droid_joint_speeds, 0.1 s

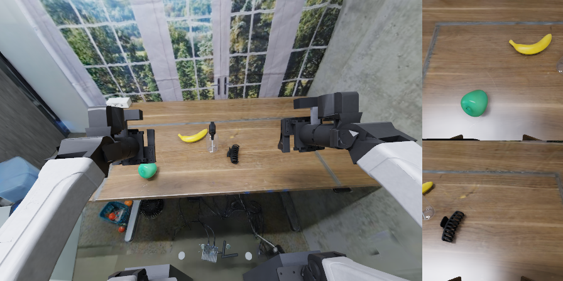R joints 1 71 72 -42 -1 -1, 332 -243 238, 75 3 -66, 4 -100 0, 73. L joints 1 73 70 -42 0 1, 332 257 218, 71 1 -70, 0 -100 -1, 74. Camera -3 49 637, 69 -5 -72, -7 -100 0

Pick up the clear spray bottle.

[0.27, -0.13, -0.28, 1.12, 0.92, 0.68, 0.01, 0.00, 0.00, 0.00, 0.00, 0.00, 0.00, 0.00]
